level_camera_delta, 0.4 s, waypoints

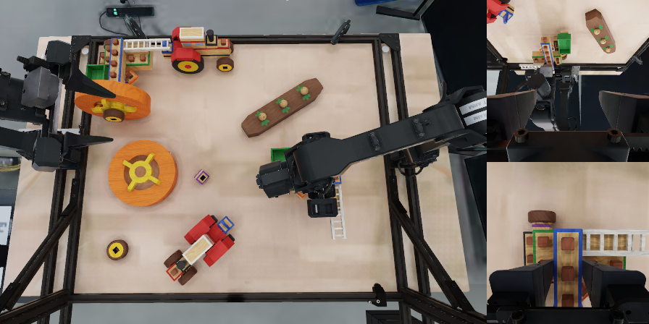R 191 691 98, 32 95 1, 4 0 -100, 32. L -224 443 164, 77 64 2, -3 -1 100, 71. Camera 805, 0 98 20, 100 0 0

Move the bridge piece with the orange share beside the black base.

R499508500501500498468 L500500500500500500502
